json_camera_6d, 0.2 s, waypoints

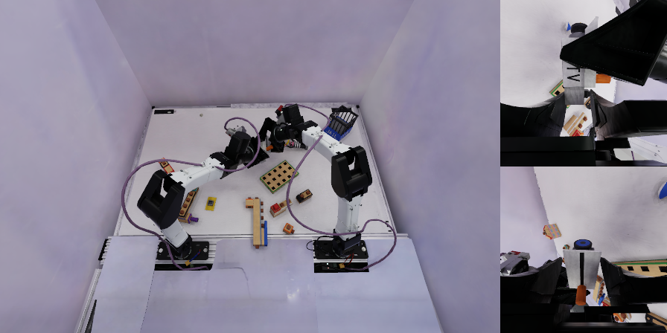R 48 -94 1001, -69 7 72, 68 39 62, 81. L 51 -38 969, 54 -25 81, 71 -39 -59, 43. Camera 953, -2 -51 -86
{"right": {"position": [0.048, -0.094, 1.001], "rotation": [0.243, -0.917, 0.317, 0.679, 0.394, 0.620], "gripper": 0.081}, "left": {"position": [0.051, -0.038, 0.969], "rotation": [-0.462, -0.886, 0.038, 0.706, -0.393, -0.589], "gripper": 0.043}}

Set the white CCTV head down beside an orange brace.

{"right": {"position": [0.052, -0.090, 1.005], "rotation": [0.248, -0.916, 0.315, 0.690, 0.395, 0.606], "gripper": 0.082}, "left": {"position": [0.051, -0.038, 0.969], "rotation": [-0.462, -0.886, 0.038, 0.706, -0.393, -0.589], "gripper": 0.000}}
